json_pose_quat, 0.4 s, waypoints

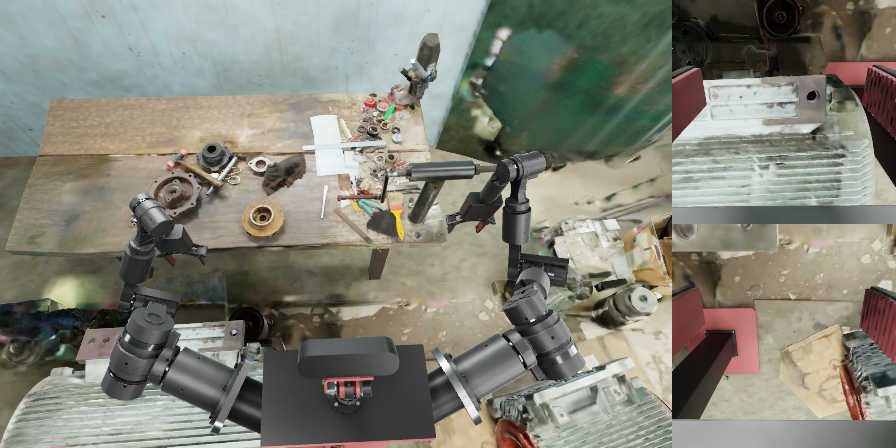R 450 -431 153, 3 1 -100, -2 -100 -1, 86. L 370 466 152, -1 0 -100, -1 -100 0, 86. Camera -136 30 1343, 47 -3 -88, -4 -100 1
{"right": {"position": [0.450, -0.431, 0.153], "rotation": [0.007, -1.000, 0.008, -0.016], "gripper": 0.086}, "left": {"position": [0.370, 0.466, 0.152], "rotation": [0.000, 1.000, -0.003, -0.006], "gripper": 0.086}}

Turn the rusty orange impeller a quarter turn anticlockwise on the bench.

{"right": {"position": [0.451, -0.433, 0.154]}, "left": {"position": [0.389, 0.440, 0.145], "rotation": [0.016, 0.998, -0.055, -0.008]}}
